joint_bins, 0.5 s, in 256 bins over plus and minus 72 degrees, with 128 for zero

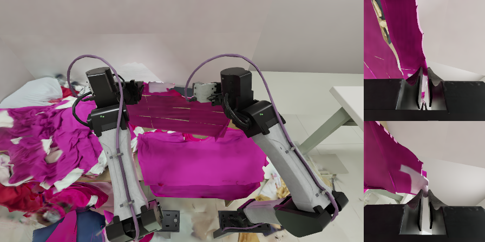R joints 32 78 100 -44 30 -79, 365 -103 444, 95 -1 -32, 32 0 95, 9. L joints 20 74 97 -43 20 -83, 365 228 446, 95 -1 -32, 32 0 95, 9. Camera -108 70 822, 63 1 -78, 1 -100 -1

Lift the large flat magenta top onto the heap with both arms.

128 128 128 128 128 128 0 128 128 128 128 128 128 0
